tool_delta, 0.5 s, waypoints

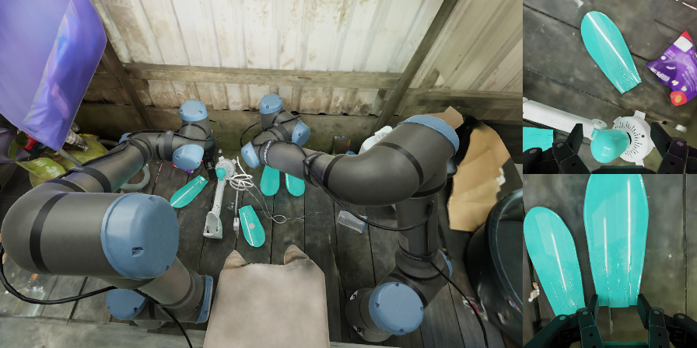R 39 940 628, 3 100 -8, -99 4 15, 53. L -199 869 544, -3 100 -1, -33 0 94, 87. Camera 983, -1 86 52, 100 1 0

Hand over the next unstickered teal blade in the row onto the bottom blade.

R507502493497503511490 L496500494499500500499
